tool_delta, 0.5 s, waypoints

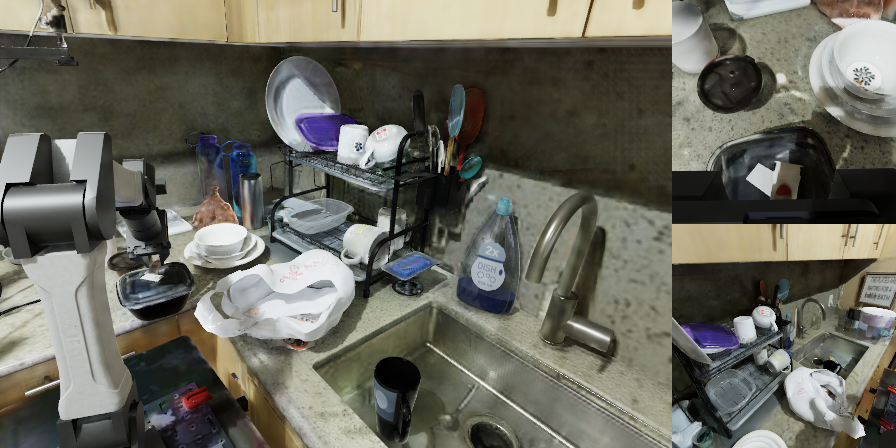R -387 429 723, -24 74 63, 94 1 34, 24. Camera 553, 1 41 91, 100 -3 0

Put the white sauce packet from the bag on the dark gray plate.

R481494530498497502494
